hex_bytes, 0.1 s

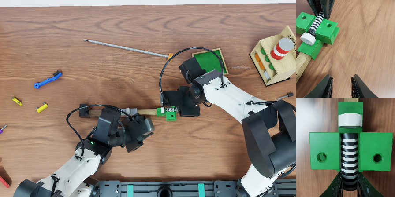R 80 861 261, -34 94 -4, -4 3 100, 15. L -29 837 178, 76 59 28, 36 -2 -93, 18. Camera 905, -3 94 33, 100 4 0

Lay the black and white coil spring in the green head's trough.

7FD802804800800800DE6800800800800800800CFA
